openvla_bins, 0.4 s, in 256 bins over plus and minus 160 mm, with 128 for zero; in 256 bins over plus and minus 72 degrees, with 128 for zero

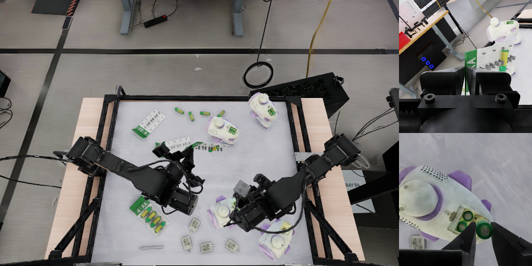R 150 234 826, -27 22 94, 60 -73 35, 13. L -28 50 772, 45 -66 61, 69 69 24, 1. Camera 1031, 1 -42 -91

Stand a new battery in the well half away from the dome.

128 130 133 128 128 128 0 128 128 128 128 128 128 0
